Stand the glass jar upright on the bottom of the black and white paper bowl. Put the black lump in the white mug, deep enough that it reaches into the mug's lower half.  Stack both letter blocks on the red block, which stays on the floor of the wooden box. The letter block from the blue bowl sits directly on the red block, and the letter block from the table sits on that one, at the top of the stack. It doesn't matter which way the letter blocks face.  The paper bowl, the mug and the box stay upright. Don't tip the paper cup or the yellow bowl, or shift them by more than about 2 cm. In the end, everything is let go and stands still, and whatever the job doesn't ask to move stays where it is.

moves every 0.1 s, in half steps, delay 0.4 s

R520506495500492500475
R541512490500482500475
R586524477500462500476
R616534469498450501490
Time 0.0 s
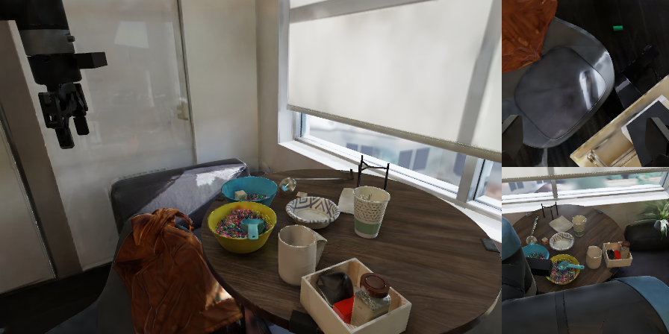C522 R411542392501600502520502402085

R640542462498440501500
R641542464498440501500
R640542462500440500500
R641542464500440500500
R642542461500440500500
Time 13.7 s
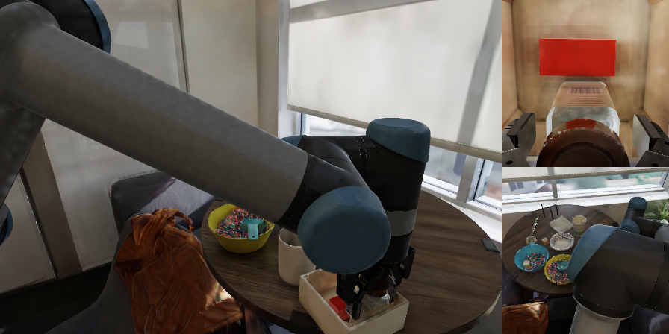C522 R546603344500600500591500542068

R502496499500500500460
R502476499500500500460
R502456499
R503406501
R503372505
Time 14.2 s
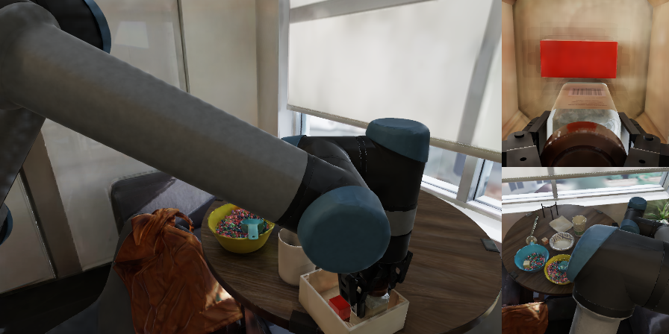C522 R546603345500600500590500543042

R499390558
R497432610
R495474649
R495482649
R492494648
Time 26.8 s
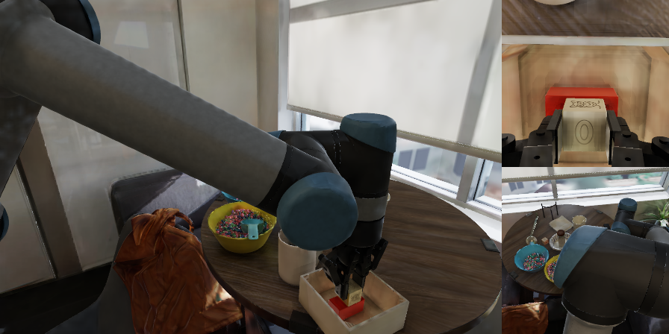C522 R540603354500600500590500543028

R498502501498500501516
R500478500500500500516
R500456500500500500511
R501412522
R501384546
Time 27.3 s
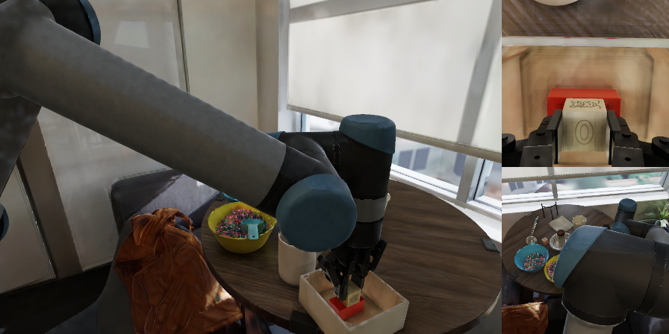C522 R540603354500600500590500543032

R503396596501512497500
R501430629501526497500
R502464654501536497500
R500478655499536498500
R500490655499536498500
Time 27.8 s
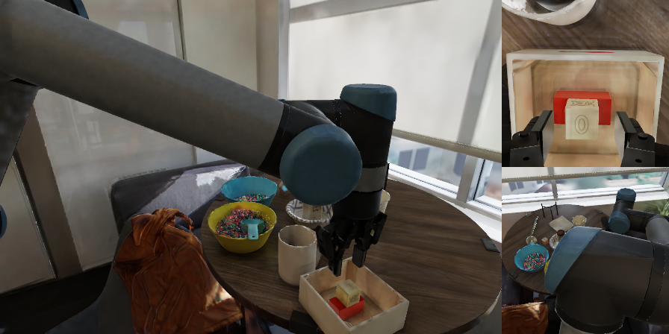C522 R539588361499600500591501541044

R499492656499536498500
R499492656499536498500
R499492656499536498500
R500492655499538498500
R498494654499538498500
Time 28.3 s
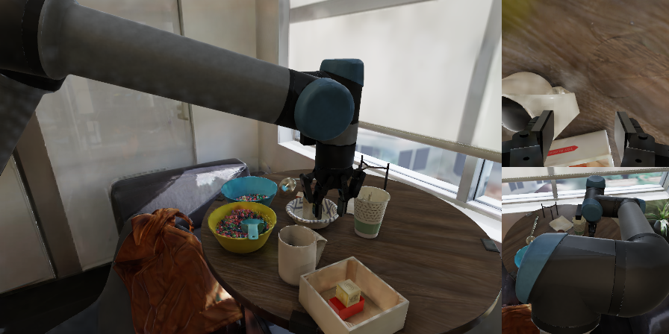C522 R539584393499600500599501517044

R499494656502536499500
R497498657502536499500
R498510654501536497500
R496522651499536498500
R497546610499530498500
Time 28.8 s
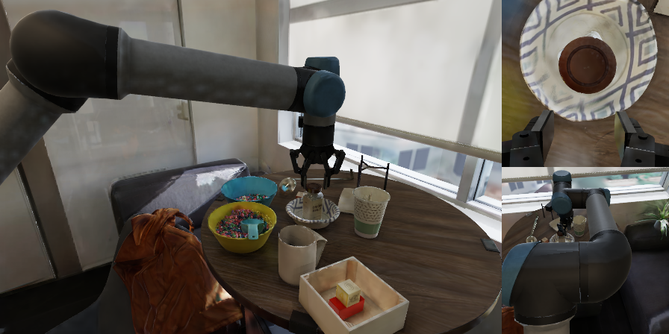C522 R538584431499600500599501484044

R499560574500526500500
R500542532500514500500
R501514518500506500500
R500494504
R500494504
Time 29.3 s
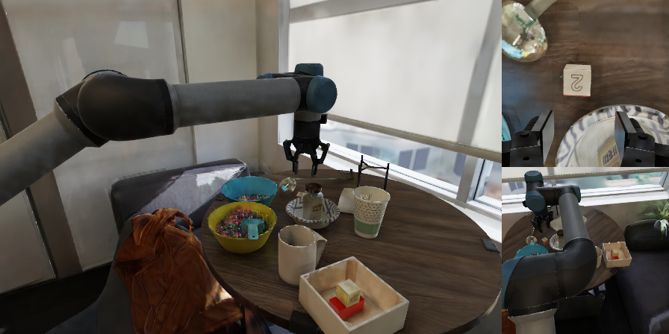C522 R537591458499600500592500461044

R499494503
R499494503
R499494503
R501492502
R501494502
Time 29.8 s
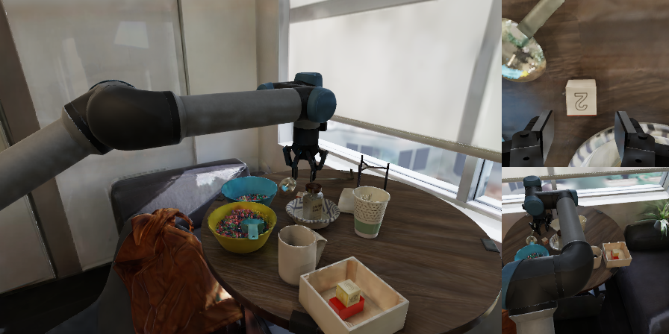C522 R538595461499600500590501457044

hold
hold
hold
hold
R497522499500496500500
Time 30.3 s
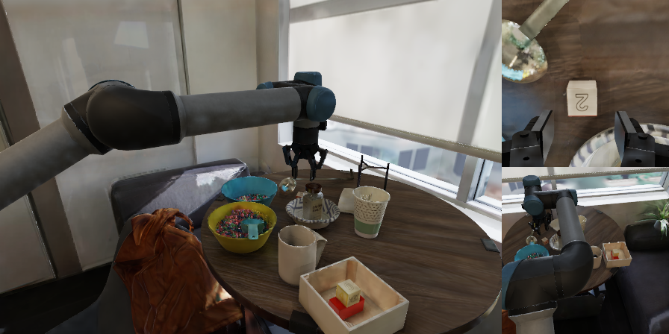C522 R537594462499600500590501457044

R493546500500490500500
R493580500500490500500
R496594500
R500578500
R497556499
R497528499
R496518498
R497510499
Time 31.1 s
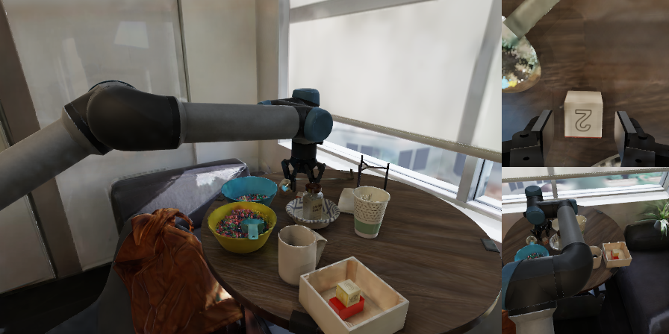C522 R537608462500600500592500461044

R497510499
R497508499
R499508498
R499506498
R499504498
hold
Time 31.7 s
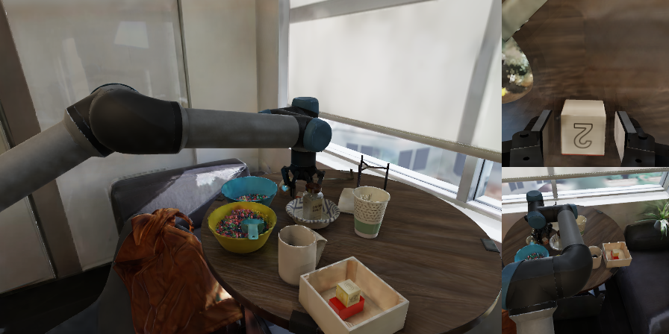C522 R537612462500600500592500461044

hold
hold
R500500500500502500460
R500500500500502500460
R500500500500500500460
R500500500500500500471
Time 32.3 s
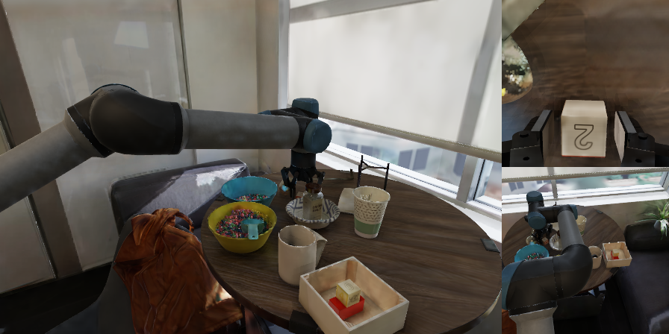C522 R537613462499600500592500461044

R500478500500500500472
R500458500500500500472
R500406500500500500472
R503368501
R504340484
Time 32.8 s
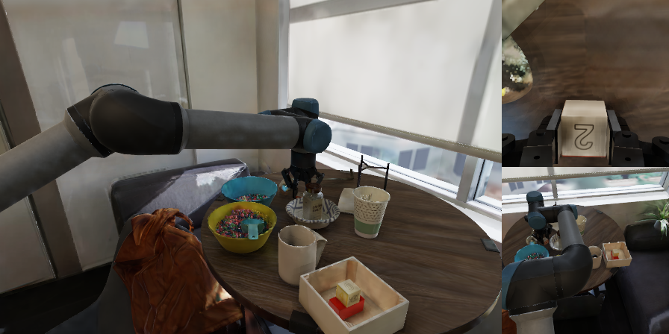C522 R536612462499600500592501461028

R506344466
R508378419502512496490
R510410386502522496490
R507452357501530497490
R509466356501530497490
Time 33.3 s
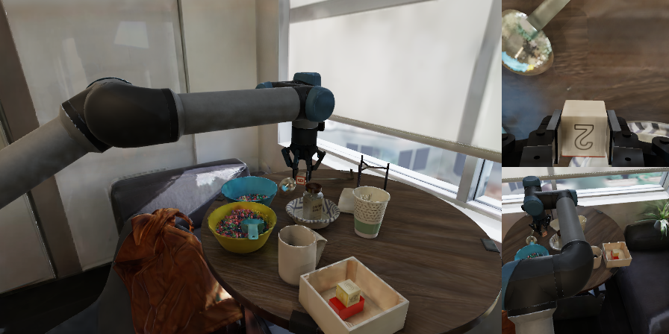C522 R536589459498600499592502461028

R508482352501530497490
R509484349501530497490
R507486350501530497490
R507486350501530497490
R507486350501530497490
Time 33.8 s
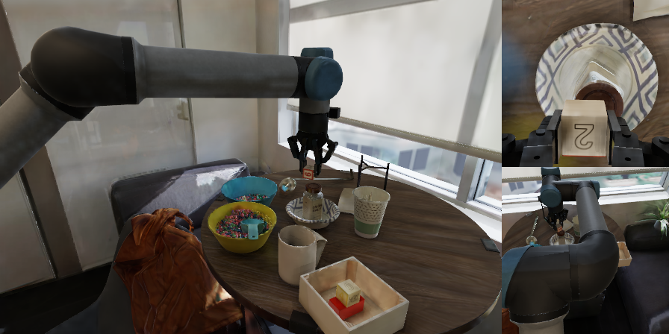C522 R537579429499600499582501443028

R507486350501530497490
R505488351501530497490
R507488350501530497490
R507488350502532499490
R506488348502532499490
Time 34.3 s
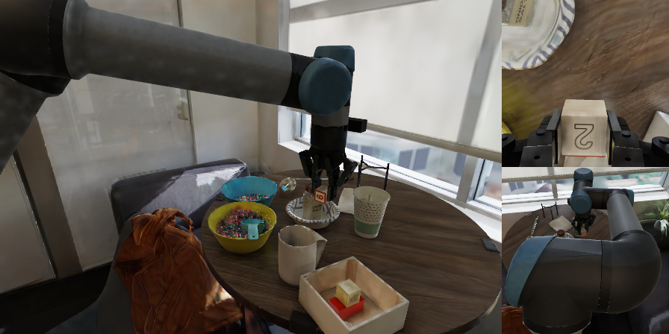C522 R539579395499600500567500425028

R504490372499526498490
R504490396499520498490
R503490445499512498490
R501488474501506497490
R502490499
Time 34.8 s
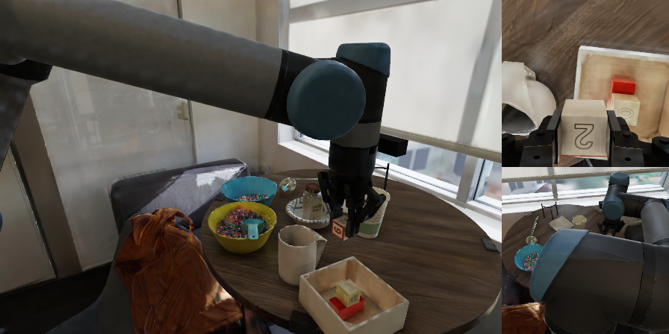C522 R540578361499600500547501412028

R502490499
R502490499
R502490499
R500492500
R500496500
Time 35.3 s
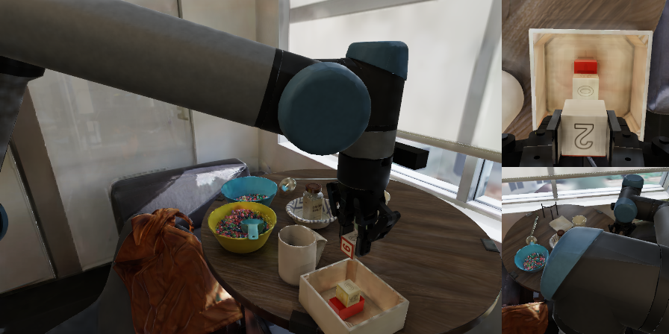C522 R540578354499600500543500410028

hold
hold
hold
R500524500
R500550500
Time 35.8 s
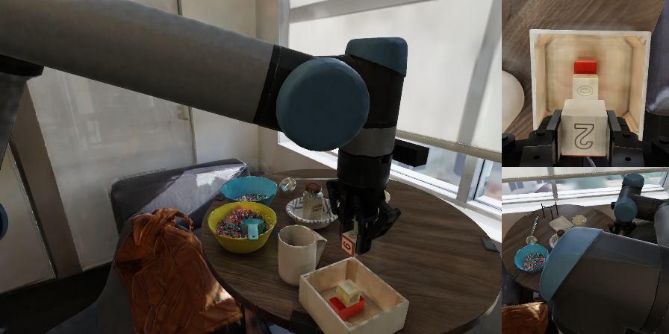C522 R540577354500600500543500410028

R500588500
R500608500
R500594500
R498566501
R498532501
R497520499
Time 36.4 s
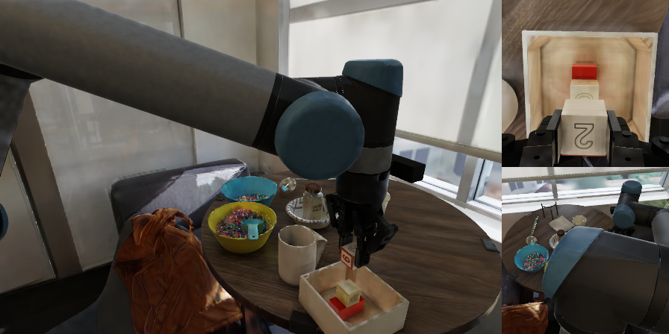C522 R540589354501600500543499410028

R498512501
R498512501
R498510501
R498510501
R498508501
